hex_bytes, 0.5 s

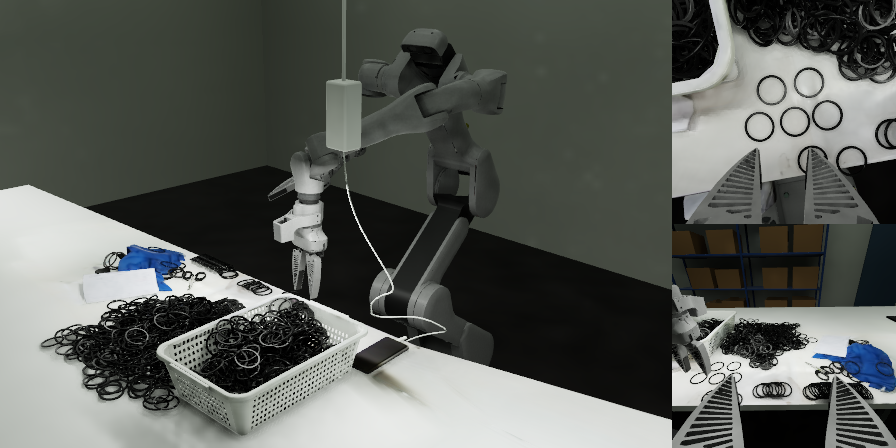R -150 662 2018, -62 38 -69, -74 2 67, 119. L -80 801 1699, -4 100 -6, -60 2 80, 61. Camera 879, 0 34 94, 100 0 0

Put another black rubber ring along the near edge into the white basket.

80080080080080080002570397C93D7CD78B82F7B1
